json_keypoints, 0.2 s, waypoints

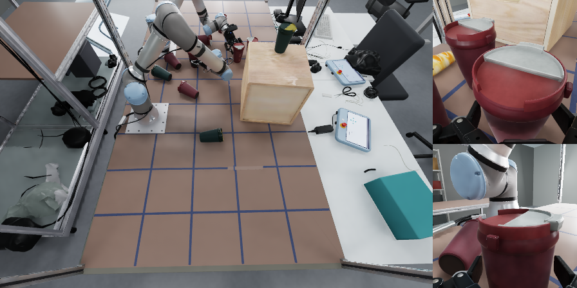R 288 154 78, -72 68 -9, 69 73 -1, 89. L 633 214 78, 45 -78 -43, -87 -50 -1, 88. Camera 422 -1121 993, 2 48 -87, 100 -2 1
{"right": {"points": [374.9, 72.0, 89.6, 250.7, 114.7, 79.0, 325.4, 193.5, 78.0]}, "left": {"points": [578.4, 307.5, 129.7, 585.9, 186.7, 77.8, 679.7, 240.6, 78.8]}}

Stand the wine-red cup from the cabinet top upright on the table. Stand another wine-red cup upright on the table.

{"right": {"points": [415.1, 32.1, 117.9, 291.5, 74.1, 100.4, 366.2, 152.9, 99.3]}, "left": {"points": [542.6, 345.7, 159.6, 554.7, 229.7, 98.4, 645.1, 289.9, 98.6]}}
